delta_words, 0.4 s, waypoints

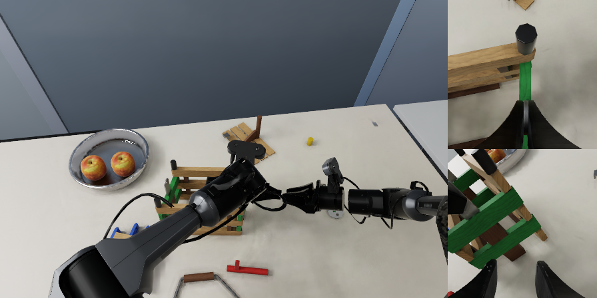R 163 640 392, -88 37 29, 46 55 70, 30. L 51 600 387, 12 85 52, 97 0 -23, 3. Camera 746, 0 76 65, 100 0 0

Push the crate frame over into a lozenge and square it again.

R right 0 tipaway 0 open 1 L right 20 up 1 cw 20 close 3
